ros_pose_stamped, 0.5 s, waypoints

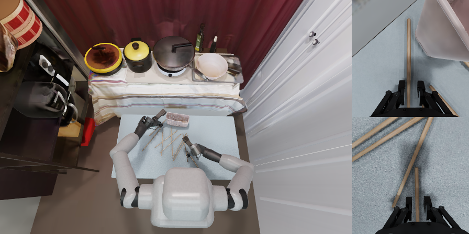R 280 -94 45, 5 3 -100, 54 -84 0, 18. L 549 166 42, 33 -30 -90, -67 -74 0, 19. Camera 55 46 1390, 38 -1 -92, 2 -100 2
right_pose: {position: {x: 0.2802, y: -0.0942, z: 0.0446}, orientation: {x: -0.959, y: -0.282, z: -0.028, w: 0.010}}
right_gripper: {position: 0.0185}
left_pose: {position: {x: 0.5493, y: 0.1656, z: 0.0423}, orientation: {x: 0.909, y: -0.350, z: 0.211, w: 0.083}}
left_gripper: {position: 0.0185}

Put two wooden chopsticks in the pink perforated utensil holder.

right_pose: {position: {x: 0.2815, y: -0.0926, z: 0.0108}, orientation: {x: -0.956, y: -0.292, z: -0.023, w: 0.008}}
right_gripper: {position: 0.0182}
left_pose: {position: {x: 0.5536, y: 0.1657, z: 0.0144}, orientation: {x: 0.910, y: -0.345, z: 0.212, w: 0.082}}
left_gripper: {position: 0.0179}
